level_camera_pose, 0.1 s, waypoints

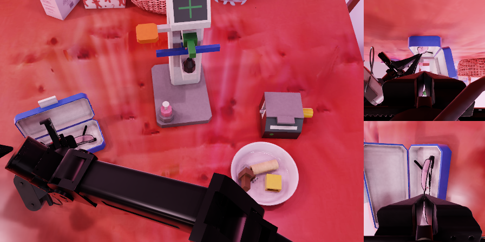R -248 680 311, -29 70 65, 31 71 -63, 2. L -349 633 283, 83 42 36, -40 0 92, 0. Camera 711, 0 88 48, 100 0 0
R438670328471570565531571437002 L413658321583542536460500592000

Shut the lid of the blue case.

R438671327471571564531570436000
